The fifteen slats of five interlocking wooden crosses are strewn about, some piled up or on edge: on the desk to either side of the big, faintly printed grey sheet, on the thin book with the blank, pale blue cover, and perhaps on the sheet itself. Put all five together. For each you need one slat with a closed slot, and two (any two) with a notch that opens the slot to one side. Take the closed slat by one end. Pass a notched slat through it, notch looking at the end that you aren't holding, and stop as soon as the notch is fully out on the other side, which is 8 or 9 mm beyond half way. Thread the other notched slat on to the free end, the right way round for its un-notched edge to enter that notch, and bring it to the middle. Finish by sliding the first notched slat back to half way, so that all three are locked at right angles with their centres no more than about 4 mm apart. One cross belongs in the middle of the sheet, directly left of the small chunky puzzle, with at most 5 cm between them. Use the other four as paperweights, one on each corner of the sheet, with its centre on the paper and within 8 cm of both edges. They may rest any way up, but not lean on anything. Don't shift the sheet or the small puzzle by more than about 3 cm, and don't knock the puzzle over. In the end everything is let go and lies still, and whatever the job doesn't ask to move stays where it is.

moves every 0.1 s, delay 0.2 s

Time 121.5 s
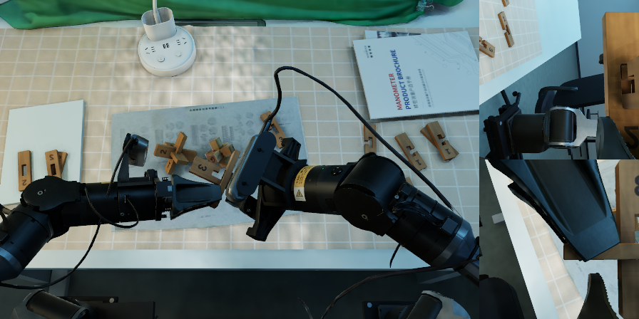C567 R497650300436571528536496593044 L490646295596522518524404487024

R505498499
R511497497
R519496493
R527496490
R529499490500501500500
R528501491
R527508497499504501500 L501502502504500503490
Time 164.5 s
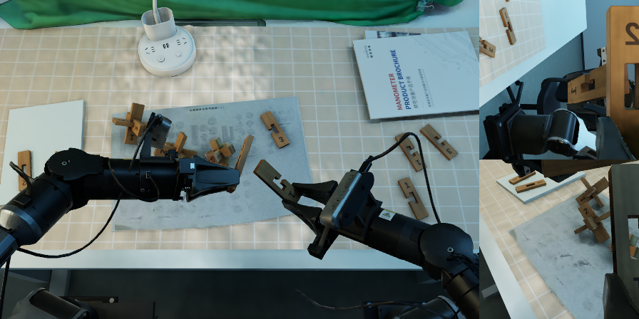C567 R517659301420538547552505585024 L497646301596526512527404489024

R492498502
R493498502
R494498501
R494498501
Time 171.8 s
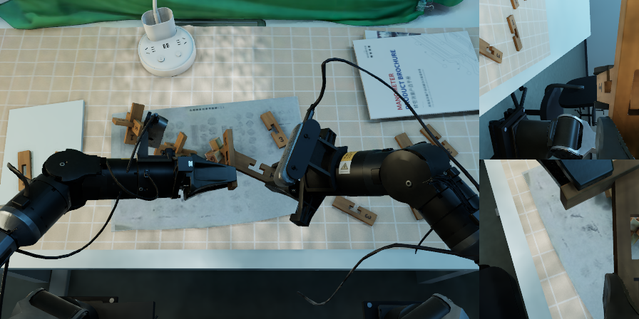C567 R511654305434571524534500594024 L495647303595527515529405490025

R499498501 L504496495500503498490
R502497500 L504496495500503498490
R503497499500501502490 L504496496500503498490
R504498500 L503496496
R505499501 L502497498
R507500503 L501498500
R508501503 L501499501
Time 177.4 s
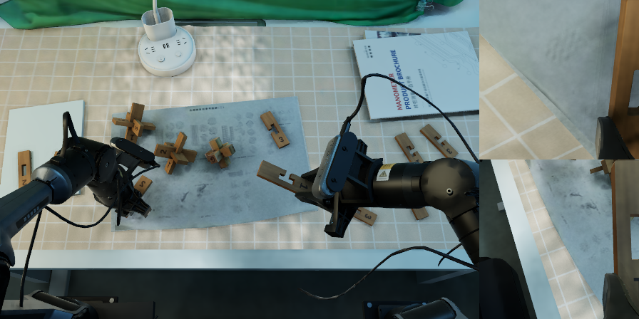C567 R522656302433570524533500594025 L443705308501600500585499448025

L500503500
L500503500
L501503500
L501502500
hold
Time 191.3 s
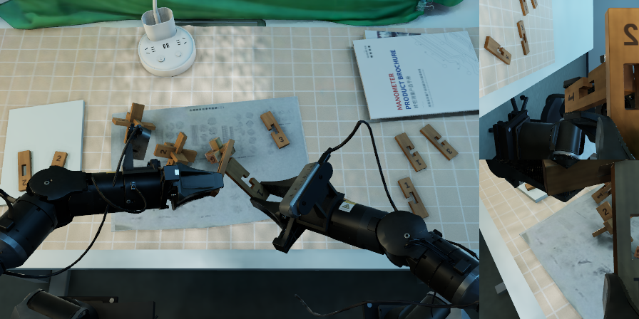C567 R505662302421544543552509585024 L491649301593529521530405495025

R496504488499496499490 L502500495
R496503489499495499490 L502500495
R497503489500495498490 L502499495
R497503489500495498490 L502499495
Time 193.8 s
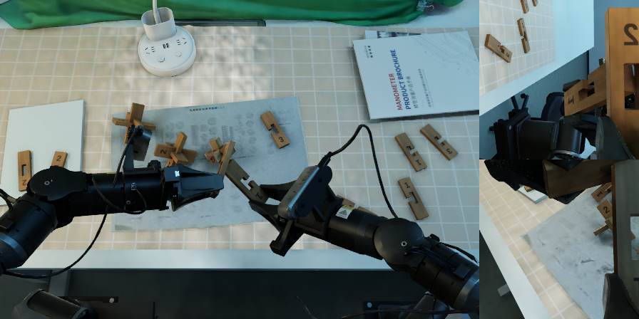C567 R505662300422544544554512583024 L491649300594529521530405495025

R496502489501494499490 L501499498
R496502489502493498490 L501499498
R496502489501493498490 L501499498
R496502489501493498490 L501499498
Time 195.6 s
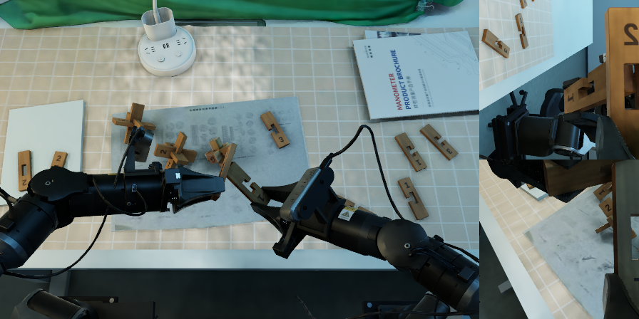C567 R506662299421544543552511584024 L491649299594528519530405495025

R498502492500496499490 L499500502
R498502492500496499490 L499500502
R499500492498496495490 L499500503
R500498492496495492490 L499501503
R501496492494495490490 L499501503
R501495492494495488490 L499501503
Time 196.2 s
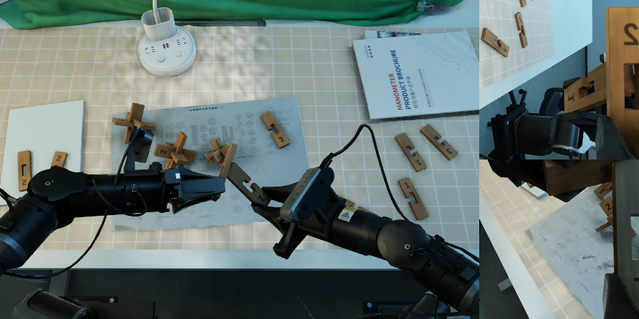C567 R506661299422547542552511585024 L491648299594528518530405495025

R500497493496495491490 L499501503
R499497494496496491490 L498502505
R499495495496496491490 L498502506500497501490
R499494497495497491490 L498502507500497502490
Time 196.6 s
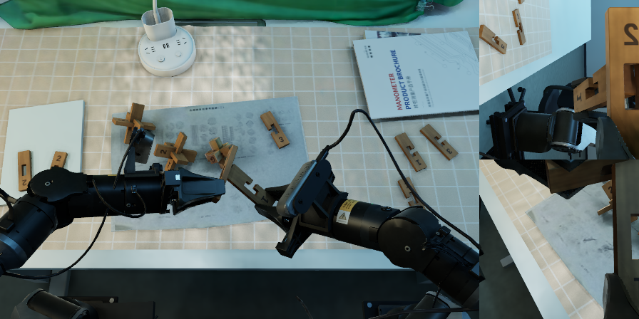C567 R507659297426556537550510586024 L491648298595528517529404494025

R498494498495498492490 L498502507500497502490
R498496500496500494490 L498502507501497501490
R497498501497500496490 L498502506501497501490
R497500500498500498490 L498501504
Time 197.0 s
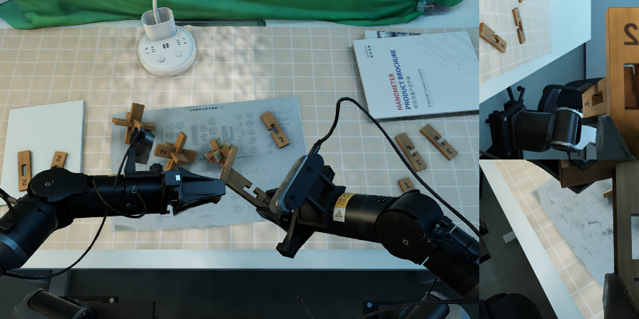C567 R508658296432567531548509587024 L491648298594528518529405495025

R497501499 L499501503
R497501499 L499500502
R497501500 L499500502
R497501499
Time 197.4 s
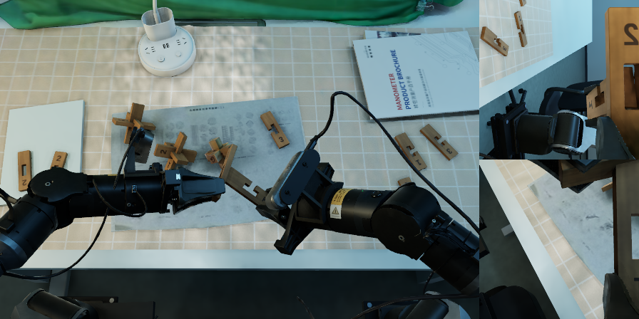C567 R508657296433568530549509587024 L491648299594528518530405495025

R497501499
R498501499
R498500499
R498499501499497499490
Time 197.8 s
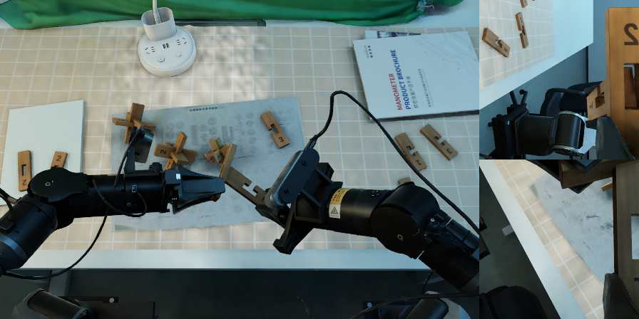C567 R508658296433568530549510586024 L491649299594529519530405495025

R498497503499496497490
R499495504500493497490
R498495504501492498490
R498497504501491498490 L501499498
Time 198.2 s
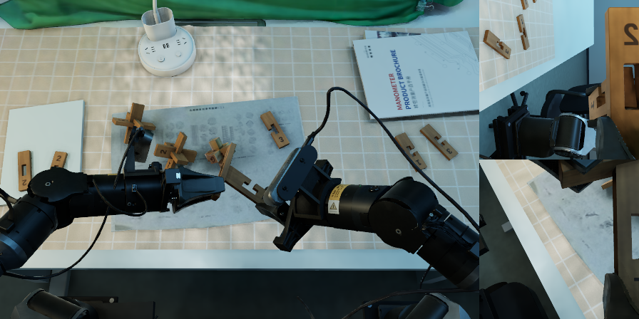C567 R508657298435571528547509588024 L491649300593529520531405495025

R498497504502490499490 L501499497
R497497505502490499490 L501499497
R496497505502490499490 L501499497
R496497505502490500490 L501498496
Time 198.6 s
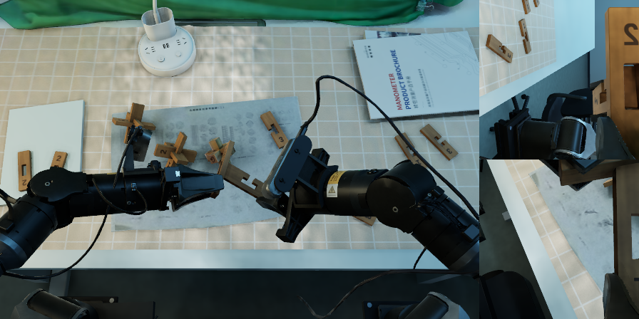C567 R508657300435572523539506592024 L491649300593529521531405495025

R496497505502491501490 L502498496
R496496505501493502490 L502498495
R497496505501496502490 L502498495
R496495504500498502490 L502498495
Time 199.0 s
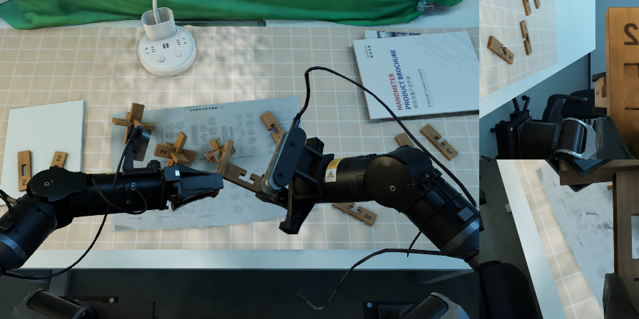C567 R507657302434573519530503595024 L490649301593530522531405495025

R496494504 L502498495
R494494505 L502498495
R493493506500501503490 L502498496
R494493506500501503490 L502498496
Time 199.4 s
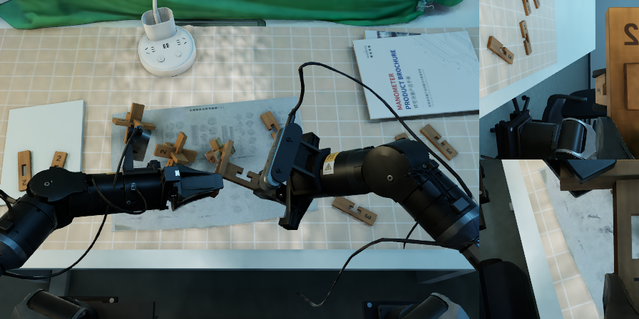C567 R506656303433573516528504596024 L490649301593529522531405495025

R493494505500501503490 L502499496
R492493505500502502490 L502499497
R493494505500503502490 L501499497
R493494504499504502490 L501499498
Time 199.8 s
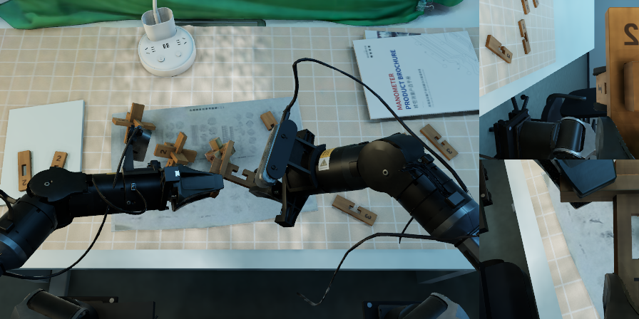C567 R504655303433572515526504597024 L491649300593529521530405495025

R493494504500505502490
R493495505500505502490
R492495504499505502490
R492495504499505502490
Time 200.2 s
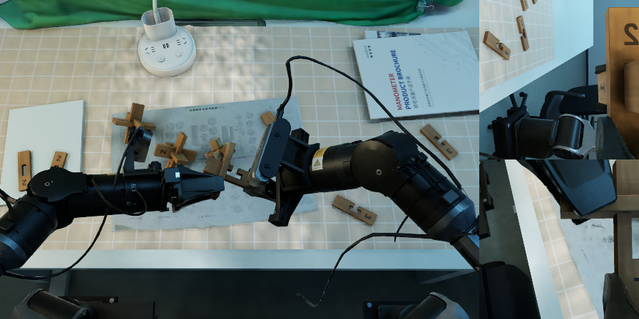C567 R502655303433572516527504596024 L491649299594529520530405495025

R493495504499505502490
R493495505499504502490
R492495506500503502490
R491495506500503503490
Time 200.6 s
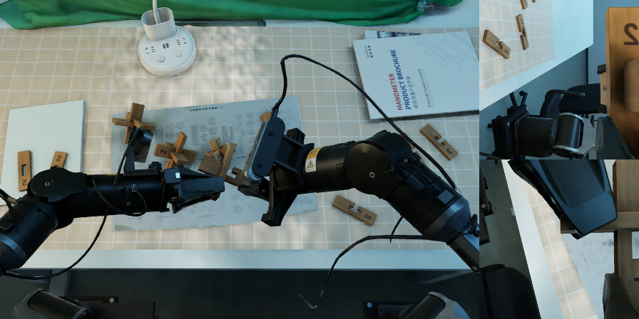C567 R500654304433573517529505596024 L491649299594529519530405495025

R492495506500503502490
R494496506500503502490
R496496506500502502490
R498497506
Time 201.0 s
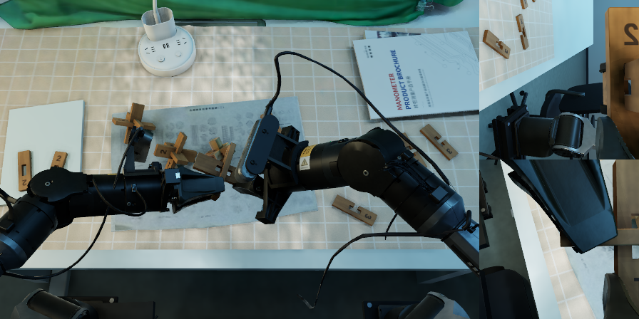C567 R498653304433573517529504596025 L491649299594529519530405495025

R499497507500501502490
R499497506
R500498506499502502490
R500498506499503502490
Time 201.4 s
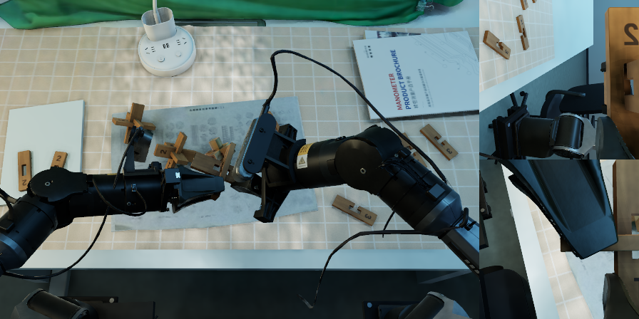C567 R497653305433573516527503596025 L491649299594529520530405495025

R500498505499503502490
R500498505500503502490
R500498505500502502490
R501498504
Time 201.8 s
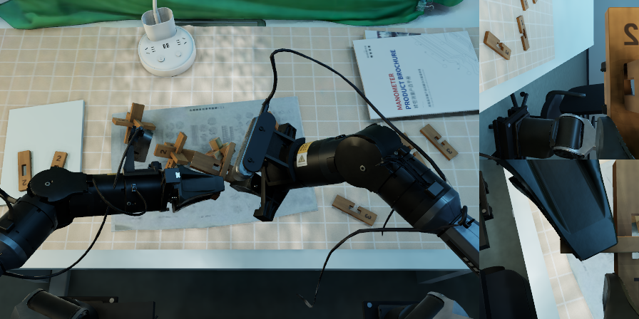C567 R497653305433572516527504596025 L491649299594529520530405495025

R500499503
R500499503
R500499502
hold
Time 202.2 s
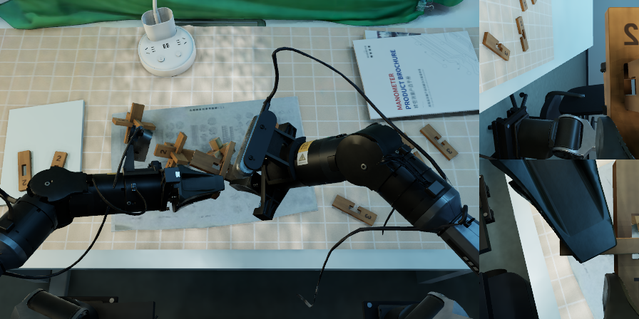C567 R497653305432571516528505596025 L491648300594528520530405495025

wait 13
R499500501
hold
hold
hold
hold
hold
hold
hold
R498499501
R498499501
R498499501
R499499501 L501501498
L501501498
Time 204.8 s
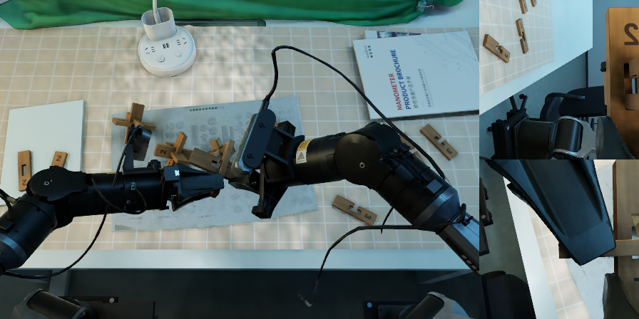C567 R497653306432571516528505596025 L491648300594528521530405495025

L501500498
L501500498
L501500498
L501501498
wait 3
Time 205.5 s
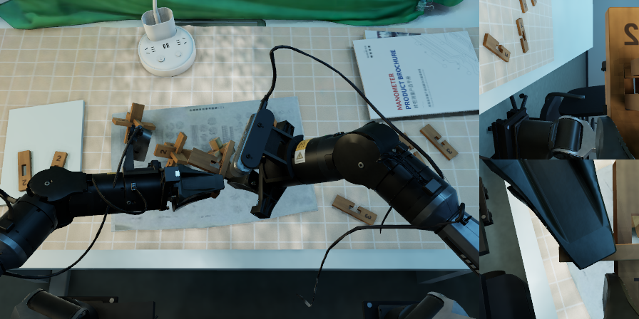C567 R496652306432571516528505596025 L491648300594529520530405495025

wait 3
R500499500500501500521
R500499500500501500521
R500499500500500500516
R500501498 L498499505
R500500497 L498499505
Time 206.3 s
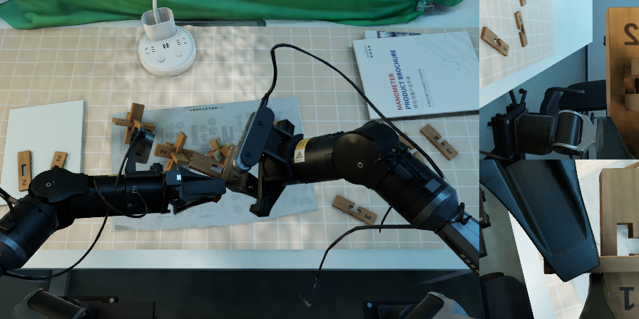C567 R496652307432571517529504596044 L491649298594528518530405494025

R500500497 L498499505
R500500497 L498499505
R505499496 L498499505
R509498495 L498499504
R519496493 L499499503
R527495491 L499499503
R533499489500500499500 L499499503
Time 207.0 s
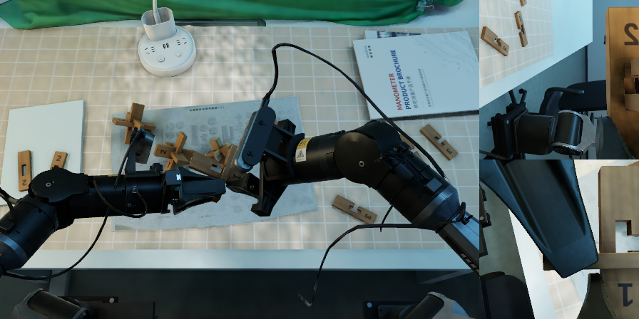C567 R497652306432571517529505596044 L491649299594528518530405495025

R535503489 L499499502
R539510492498503497500 L500500503505500503490
R542516494498505496500 L501501505509500506490
R545522497497508495500 L502502511518501512490
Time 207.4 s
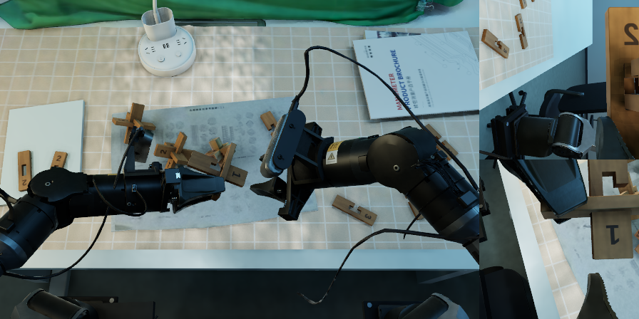C567 R509652305433572518531505595044 L491648300594529520530405495025

R547526499496509495500 L504503514526502516490
R548528501496511495500 L504502519533502520490
R547529502496511494500 L503503523537501523490
R546529501496512494500 L502503527539501524490
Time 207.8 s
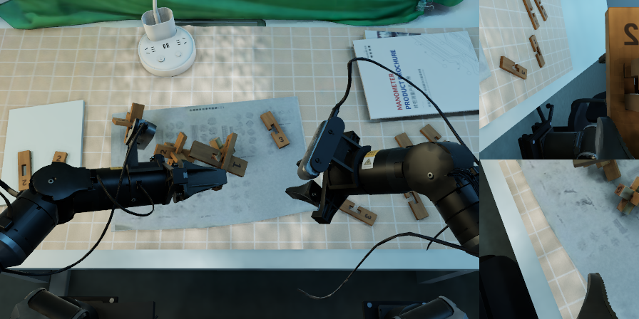C567 R524659306439576523543507590044 L492648304589536528543414472025

R546529500496512494500 L501503529539501525490
R547530498496513493500 L502503529539501525490
R548531497495513493500 L503503529540502524490
R548531496495513493500 L504502529540502524490
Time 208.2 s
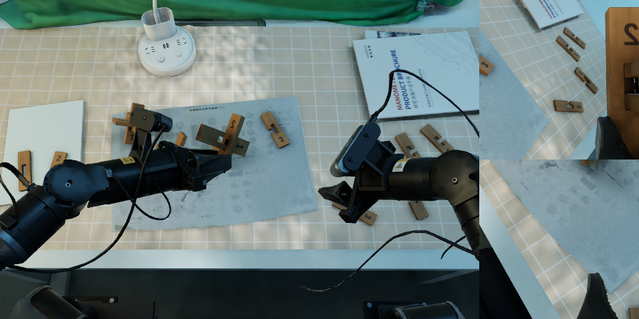C567 R539668308447580529557508581044 L493649312580542543560447440025

R548531495496513493500 L504500530541502524490
R547530495496513493500 L505496530541502523490
R548530496497514493500 L505494531542502523490
R548529495497515493500 L506494530542502523490
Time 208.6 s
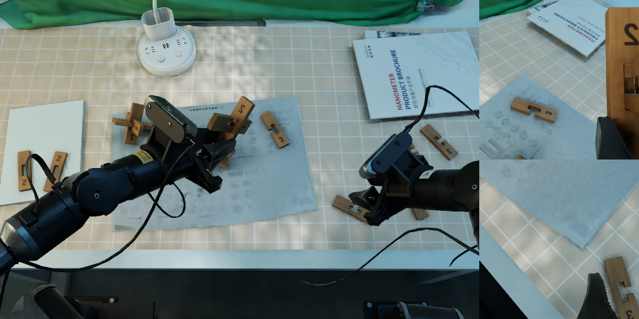C567 R555678307458585533571508570044 L494650321571538560566495425025

R548530494496515493500 L507494528542502523490
R549531493495515494500 L508495525541504522490
R549530493496515494500 L508498523541505522490
R547529492496514495500 L509497521541505522490
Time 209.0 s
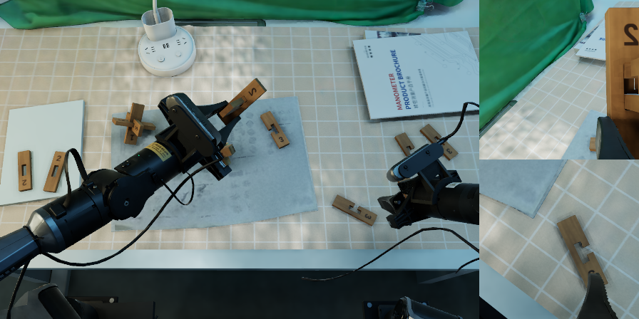C567 R569684307469587538582505557044 L496648330565526572561538431025

R544528492496514495500 L509496521541505521490
R536528493497511496500 L508494520542505521490
R529528494498509496500 L507494518542506520490
R519529496498506497500 L507496514539506519490
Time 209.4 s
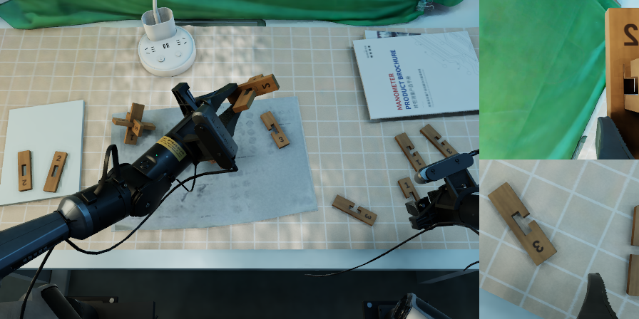C567 R586694306481590539592502539044 L499647340566504575541582459025

R511529499498505499500 L506498511536506517490
R505525500498503500500 L504499507528506513490
R501521500 L503499504522505509490
R498513498 L503498501513504505490
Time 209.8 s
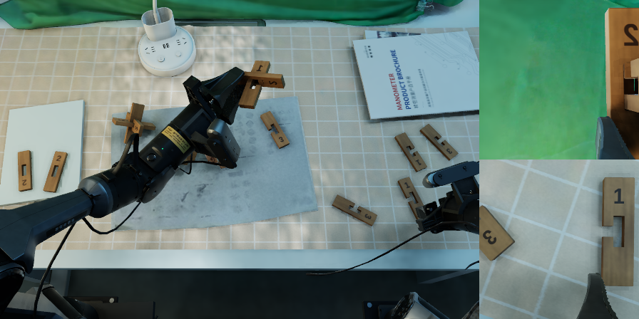C567 R592703306487591539594499533044 L500647346571489570522597494025

R496508497 L503497499507502502490
R495505496 L502498498503501500490
R495504495 L502498498
R495504495 L502499498
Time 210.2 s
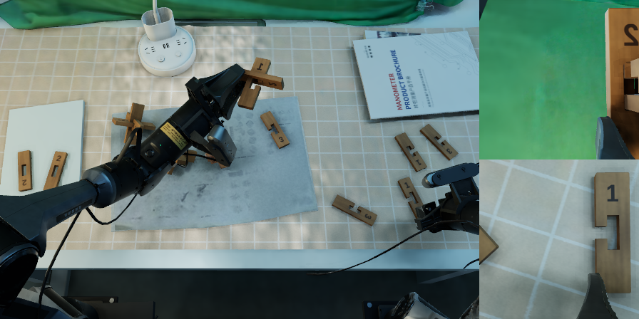C567 R593705307488591540595499532044 L500647347573485567517598504025

R495504495 L502499498
R496503496 L502500498
R497502497 L502500498
R498501499 L501500499
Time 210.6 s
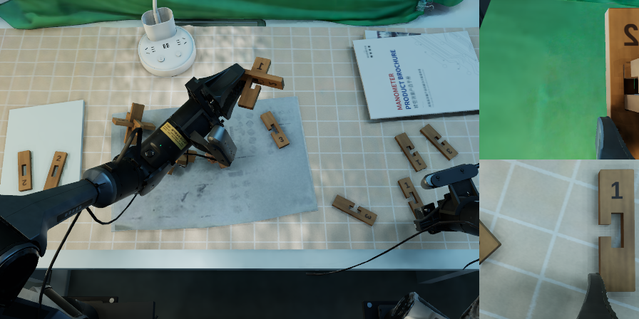C567 R593705306487591539595500532044 L500646346573484566518598505025

L501501499
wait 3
R499507502
R499512504
R499513504500500499500
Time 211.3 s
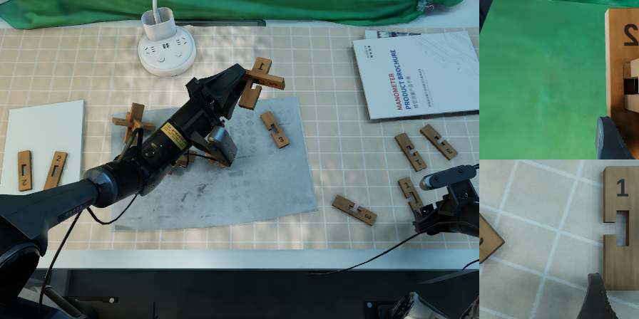C567 R592706306486591538594501533044 L500646346573484566518598505025

R501511505
R501510505
R501509504
R500508504
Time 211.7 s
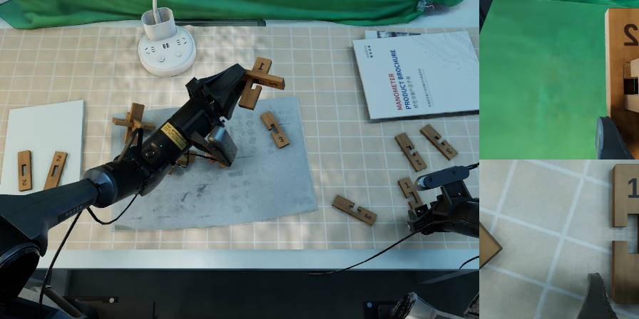C567 R591710307486592538594501533044 L500646346573484566518598505025

R500505502
R500505502
R500506502
R500505502
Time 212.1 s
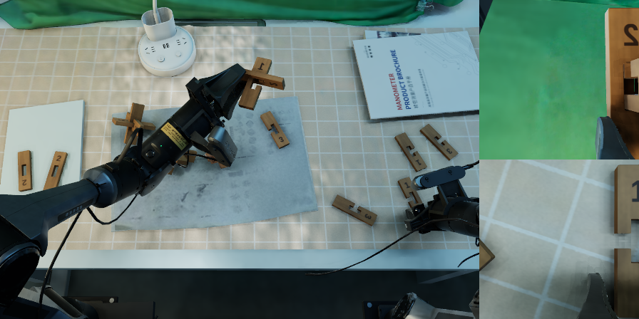C567 R591713308486591538594500533044 L500646346573484566518598505025

R501503502
R501501501
hold
hold
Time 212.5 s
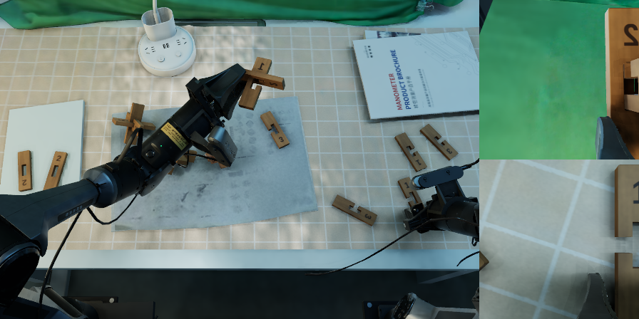C567 R591714309487591538595500533044 L500646346573484566518598505025

hold
R500500500500500499460
R500500500500500499460
R500500500500500500472
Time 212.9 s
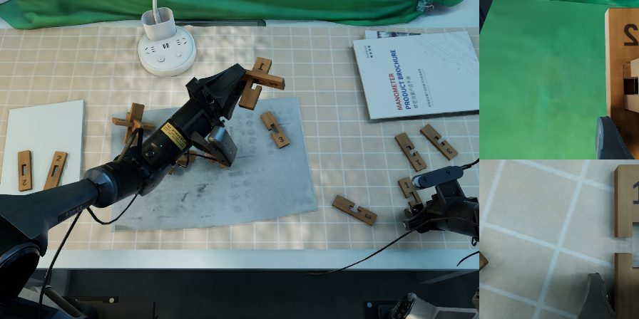C567 R591714309487591538594500533029 L500646346573484566518598505025

R501500500500501500477
R501500500500501500477
R501500500500501500477
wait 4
R500494501
R499487503501500501490
R495475505501503503490
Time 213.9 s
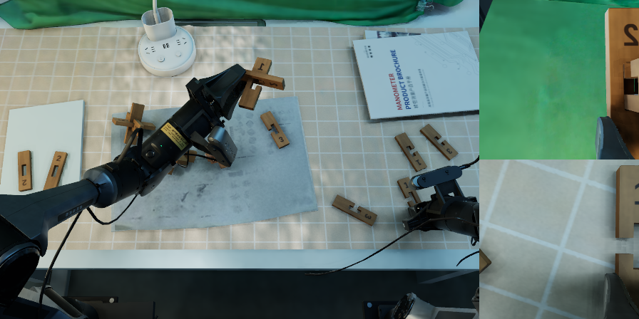C567 R591714309487591538595500532024 L500646346573484566518598505025

R492464506501504505490
R482461507500511512490
R474462507498517518490
R464465510497523525490
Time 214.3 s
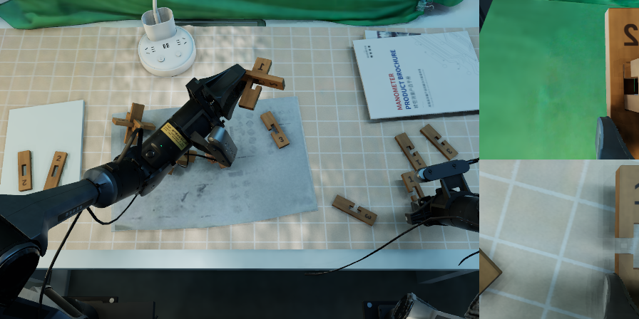C567 R589706310485591540597504526024 L500646346573484566518598505025

R459466512496527529490
R456466514495529531490
R455464516495531533490
R455462515494530533490
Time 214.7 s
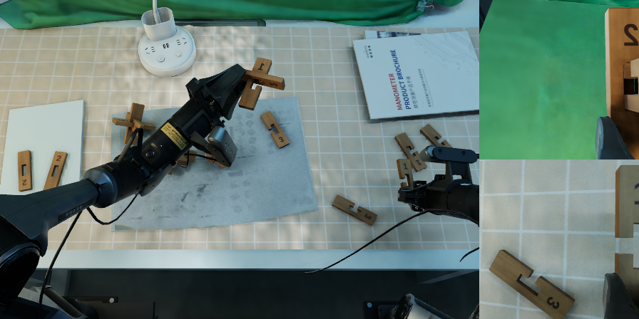C567 R578697314472586542594533496024 L500646346573484566518598505025

R456460514493529533490
R456458513492528534490
R457457513491528534490
R457456513490526535490
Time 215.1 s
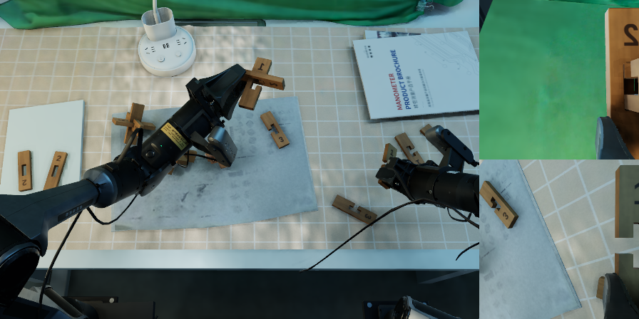C567 R564686318458577548569561461024 L500646346573484566518598505025

R458454512489525536490
R460453511488524537490
R461452510488523537490
R462451509487522537490
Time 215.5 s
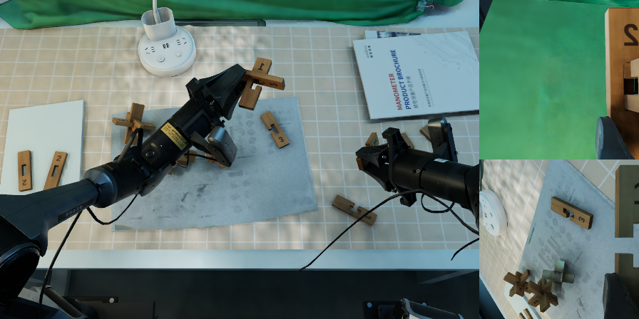C567 R552676322448567553532573439024 L500646346573484566518598505025

R464451508486521537490
R467450508485520538490
R469449507485519538490
R471450506485517537490
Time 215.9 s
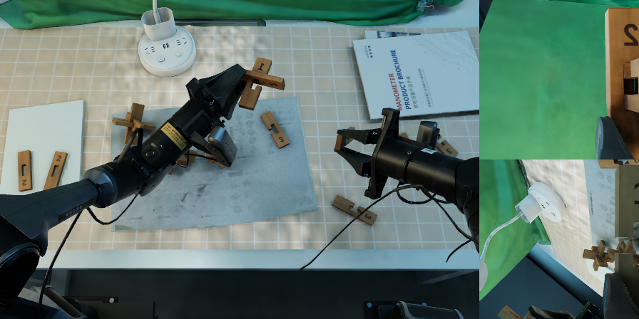C567 R538661326437551559479562424024 L500646346573484566518598505025

R472450506485516537490
R470455510488513531490
R468459514490510527490
R470469515494506518490
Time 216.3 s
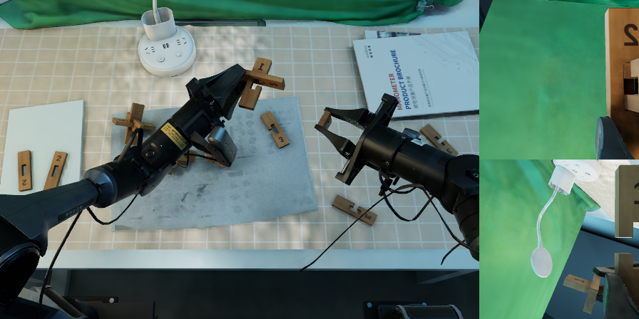C567 R529648329433536564444532423024 L500646346573484566518598505025

R473480515496503511490
R483489510499501505490
R491492505
R496492501
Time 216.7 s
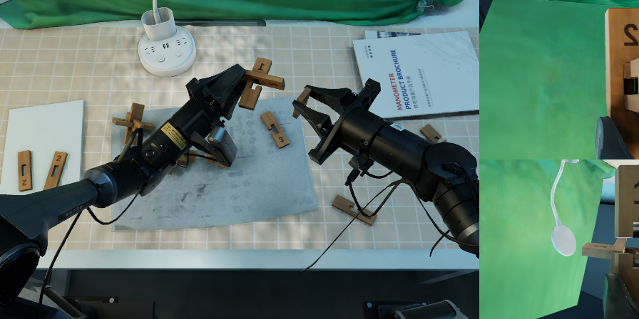C567 R520642334432530567436519426024 L500646346573484566518598505025

R496492500
R496492500
R497494500
R498497499
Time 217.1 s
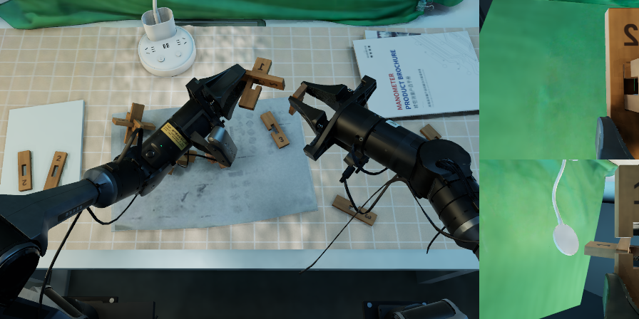C567 R520641335432529567436519426024 L500646346573484566518598505025

R499499499
hold
hold
hold
